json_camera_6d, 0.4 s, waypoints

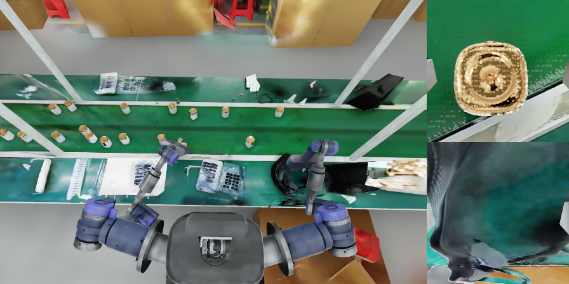R 486 167 1356, 1 48 88, 100 0 -1, 90. L -197 24 1501, 24 -6 97, 90 38 -20, 90. Camera 1404, 1 -48 -88
{"right": {"position": [0.486, 0.167, 1.356], "rotation": [-0.001, -0.877, 0.480, 1.000, -0.005, -0.006], "gripper": 0.090}, "left": {"position": [-0.197, 0.024, 1.501], "rotation": [0.355, -0.924, -0.142, 0.903, 0.378, -0.202], "gripper": 0.090}}

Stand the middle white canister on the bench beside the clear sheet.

{"right": {"position": [0.486, 0.167, 1.356], "rotation": [-0.002, -0.877, 0.480, 1.000, -0.006, -0.007], "gripper": 0.090}, "left": {"position": [-0.199, 0.033, 1.521], "rotation": [0.356, -0.924, -0.137, 0.903, 0.378, -0.203], "gripper": 0.090}}
